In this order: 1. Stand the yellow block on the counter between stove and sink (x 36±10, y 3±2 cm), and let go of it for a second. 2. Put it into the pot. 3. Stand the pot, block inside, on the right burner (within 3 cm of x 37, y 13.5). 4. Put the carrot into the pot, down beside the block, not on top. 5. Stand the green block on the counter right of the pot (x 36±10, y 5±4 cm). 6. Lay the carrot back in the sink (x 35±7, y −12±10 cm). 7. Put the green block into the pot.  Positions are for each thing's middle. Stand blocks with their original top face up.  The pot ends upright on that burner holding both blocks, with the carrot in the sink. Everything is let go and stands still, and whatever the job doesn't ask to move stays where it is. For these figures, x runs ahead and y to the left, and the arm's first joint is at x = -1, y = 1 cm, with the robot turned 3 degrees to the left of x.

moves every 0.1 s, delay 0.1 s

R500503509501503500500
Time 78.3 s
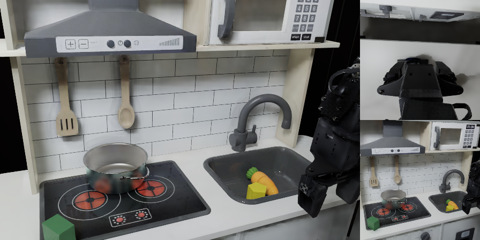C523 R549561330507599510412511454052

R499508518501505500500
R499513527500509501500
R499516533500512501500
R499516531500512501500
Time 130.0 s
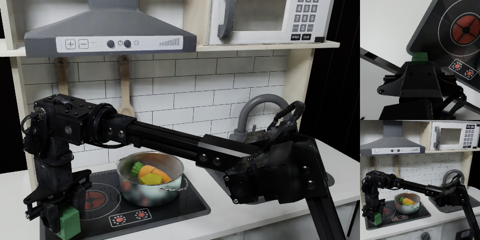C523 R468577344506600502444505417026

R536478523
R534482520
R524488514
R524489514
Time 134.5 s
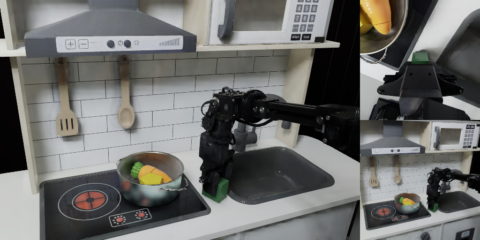C523 R523587374506600502440505420026

R502500501501499499518
R502500500500499499515
hold
hold
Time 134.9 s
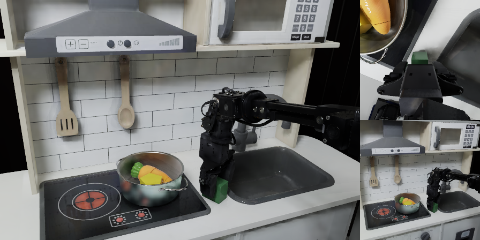C523 R523587374507600502440506420042

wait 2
R500488501
R499476501
R490464502503498500500
R482458503504497500500
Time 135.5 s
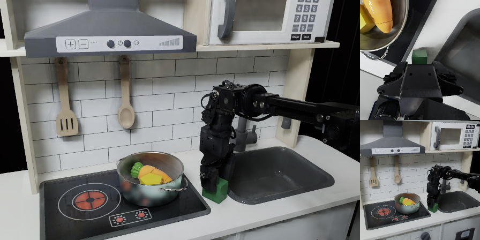C523 R523580375508600502440506420042

R472467503505496500500
R465478503506494500500
R464487502505495499500
R463495502505495498500
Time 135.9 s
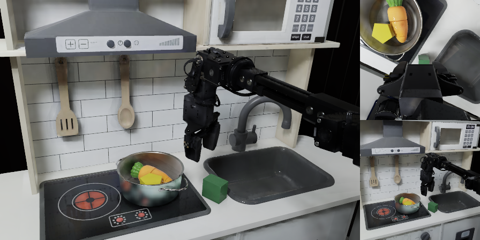C523 R512568377507599512447514416042

R461500502506495499500
R462503501505495499500
R472503500504496499500
R477506500503497499500
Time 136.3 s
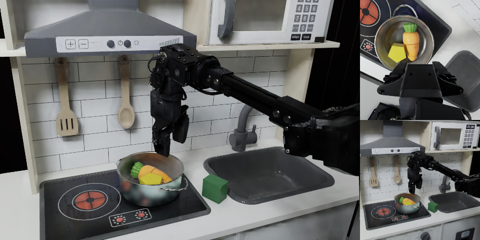C523 R499568378509598519453521414042

R480507501503498500500
R482507501503498500500
R484506500
R486504500502499501500
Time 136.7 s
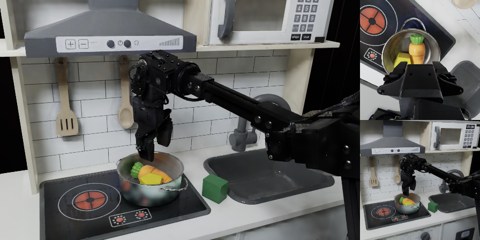C523 R493570378509597522456524413042

R490503501
R492504501
R493504500
R493505500502500500500
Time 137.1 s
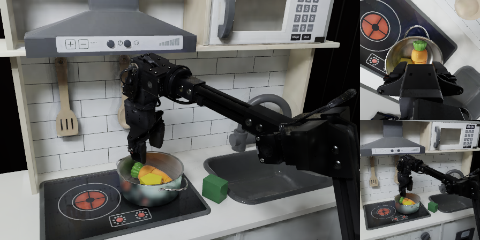C523 R491572379508597523457524413042

R493506500
R494505499
R496503499
R497501500
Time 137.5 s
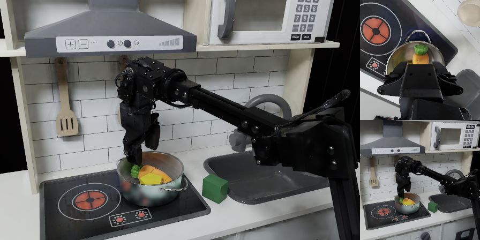C523 R489573379508596525458526413042

R498500500
hold
hold
hold
hold
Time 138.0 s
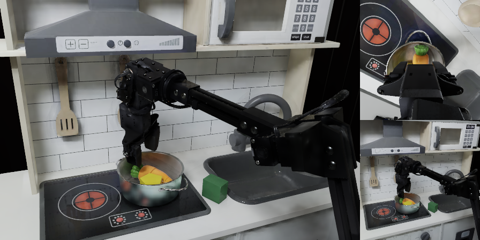C523 R489573379508597525458526413042

hold
hold
hold
hold
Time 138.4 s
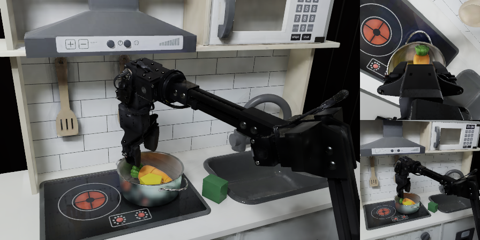C523 R489573379508596525457526413042

R502507503500502500500
R506515506499503499500
R507520506499502498500
R506523506
R505521505
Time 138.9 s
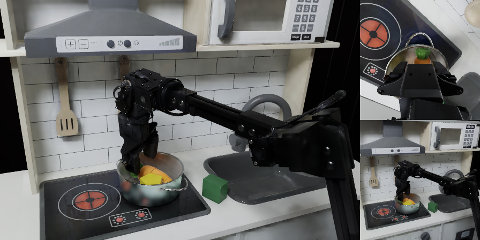C523 R489580380509596525457527414042

R506519505
R505515504
R504512503
R504506502
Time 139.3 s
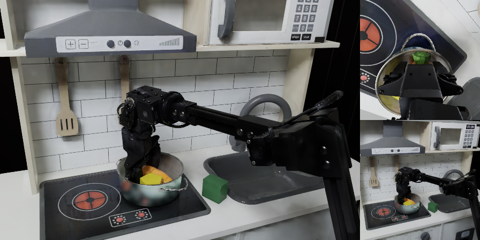C523 R489586382509596525457526414042

R503502501
R502500501500501500460
R502501500499501500460
R502500501500501500466
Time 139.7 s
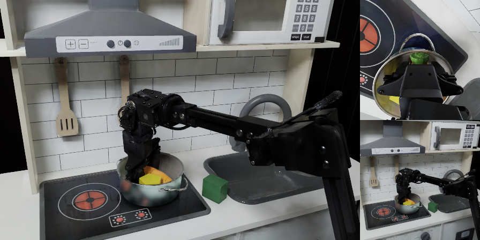C523 R490586382509596525456527414034

R502500501499501500467
R501500501499501500467
hold
R502490500
R502479500
R503468502
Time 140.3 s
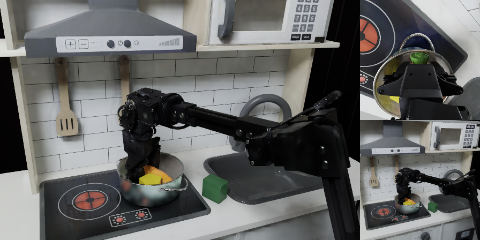C523 R490584382511596524455526414034

R505462503501501501490
R515466505501505501490
R525470507500508500490
R534481510500511500490
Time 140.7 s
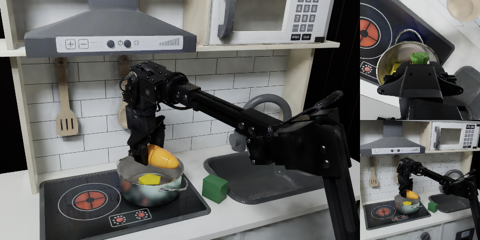C523 R494573383513597522450526418033

R538488512501512501490
R536492510501511501490
R537498510501512501490
R537503510501513500490
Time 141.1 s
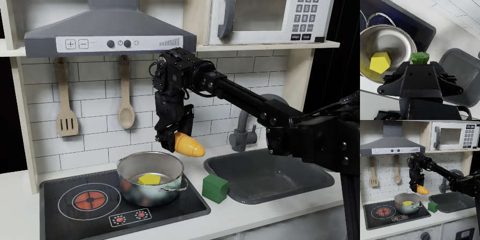C523 R507570386516597521439526425033

R539506511500514500490
R536508510501513501490
R537511510501512501490
R536512509500512500490
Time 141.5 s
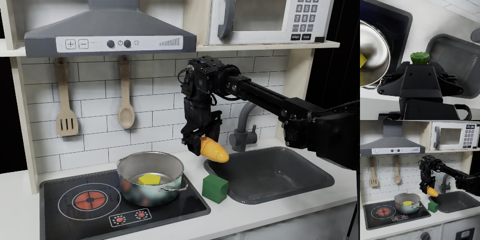C523 R520575390519597518427526437033

R535514508500512500490
R534517508501512500490
R533517508501512500490
R531520507500511500490
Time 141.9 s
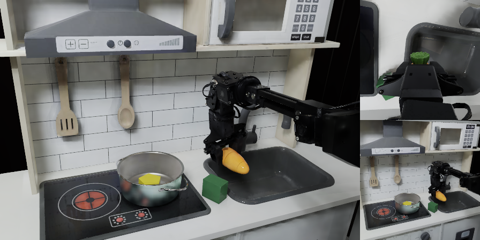C523 R532582393522596515418526450033

R529524507500510500490
R528525506500509500490
R519515503499506500490
R513516501499504500490
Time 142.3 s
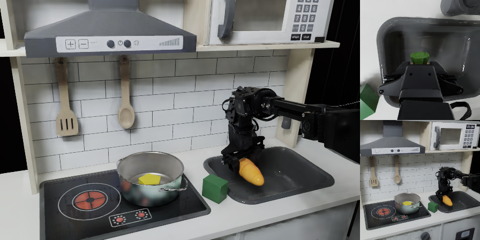C523 R542590395523596514413527459033

R510518502500503500490
R511519501499504500490
R509514501499503500490
R506512500
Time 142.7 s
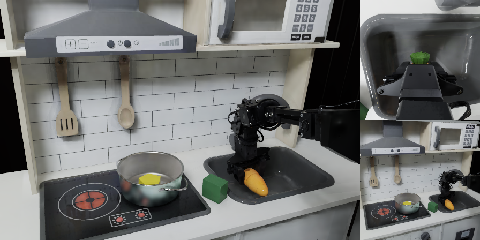C523 R544596396523596513411527462033

R504511500
R503510499
R504508499
R503506499
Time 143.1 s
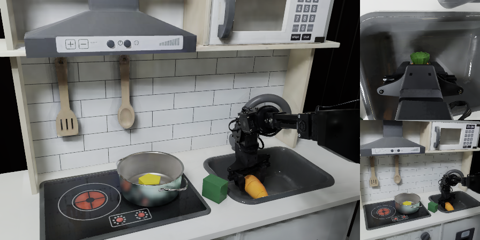C523 R545600396523596513411527462033

R503506500
R503507499
R502506499
R502503499
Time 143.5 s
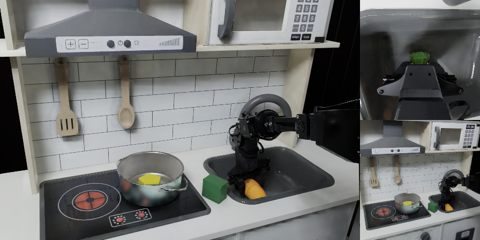C523 R545602396523596513411527462033

R502502499
R502501500
hold
R502500500
R502500500
R502500500
hold
R502499500
R502500500
R502499500
R502500500
hold
R502499500500501500514
R502499500500501500513
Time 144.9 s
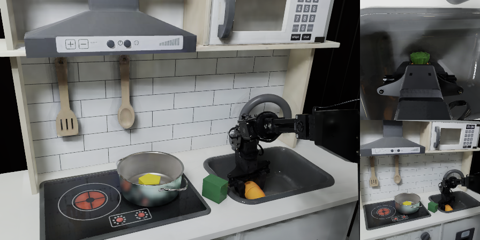C523 R545603396523596513411527462034

R501499500500501500512
R502499500
hold
hold
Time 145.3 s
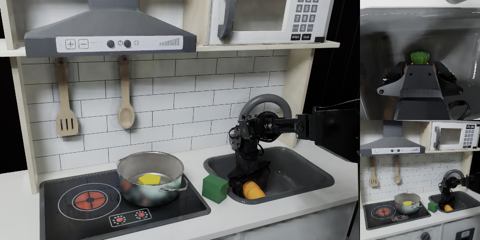C523 R545603396524596513411527463046

hold
R500489499
R498477499500499500500
R492466493500495502500
R485456490501491504500
R478453482500486506500
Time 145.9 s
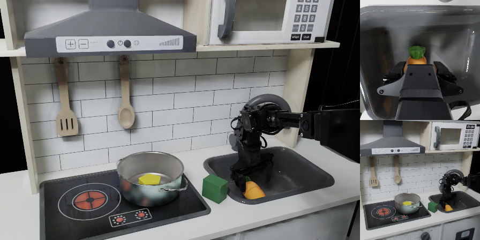C523 R545593394523597511412526461046

R472456477500482507500
R467462473500480507500
R467468472499480507500
R469478473498481507500
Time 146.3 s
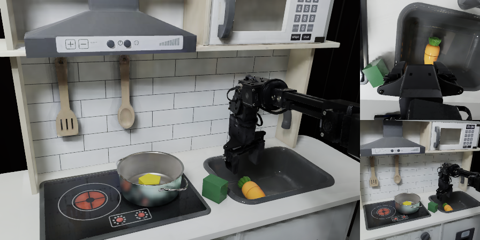C523 R534579385511598513422517440046

R475485478499484506500
R480489482499487504500
R487494487498492502500
R489498489498493502500
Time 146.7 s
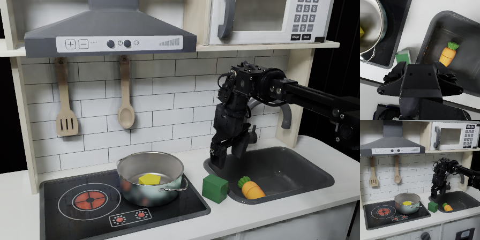C523 R527575379504599513431512429046

R489502489498492502500
R489502488499492502500
R490501490499493502500
R493499493499495502500
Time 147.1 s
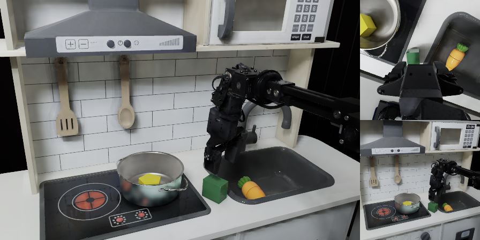C523 R524576376502599511436509424046

R494503495500496502500
R495505496500496501500
R495506496500496501500
R495506496500496501500
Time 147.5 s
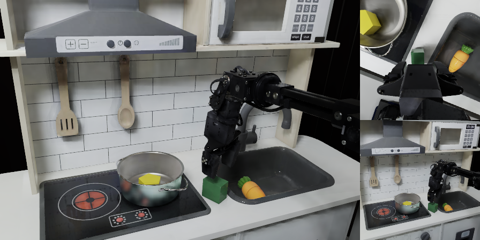C523 R523578375501599510437508423046

R497503497500497501500
R498500498
R498499498
R498499498
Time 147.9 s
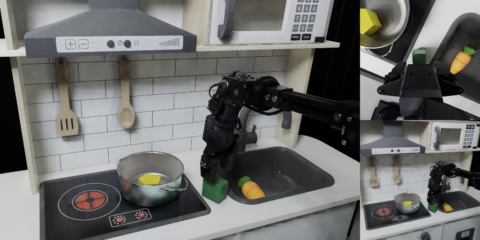C523 R523579374500599510438508422046

R497498498
R498499498
R497498498
R498499498
R498499498
R498499498
R498499499
R497499498
R498500498
R498500499
hold
R498499499
hold
R498499499
hold
R501507501499499501500
R502515502499500501500
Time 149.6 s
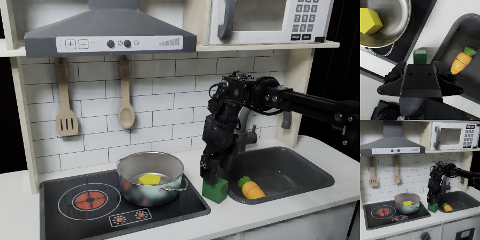C523 R522579374499599510439508421046

R502520501
R501518500
R501516499
R501513500499500499500
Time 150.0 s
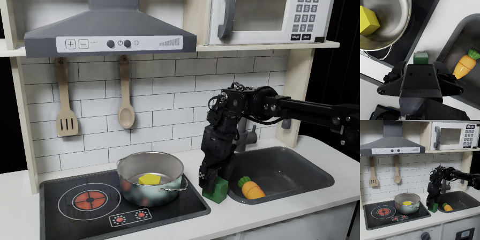C523 R522585374499599511439508421046

R501507500
R500503500
R500502500499500500460
R500502500499500500460
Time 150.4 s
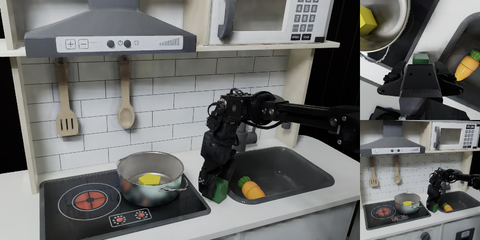C523 R522586374499599510439507421033

R500502500500500500468
R500502500500500500475
R501501500499500500475
R501501500499500500475
R500489500
R499477500
